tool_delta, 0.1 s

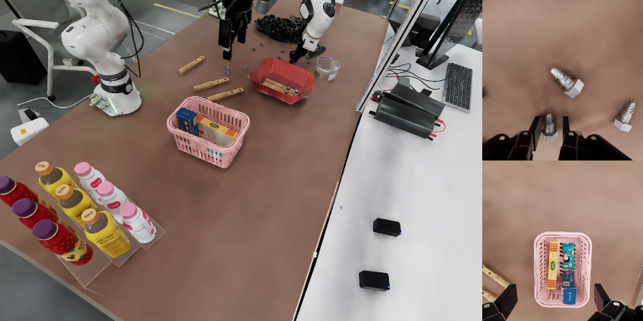R 6 392 662, -1 100 1, -39 0 -92, 91. L 354 834 1338, -21 94 28, -82 -1 -57, 30. Camera 852, 5 80 59, 100 -6 0

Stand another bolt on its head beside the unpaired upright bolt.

R500500500500500500501 L505496503502502499501
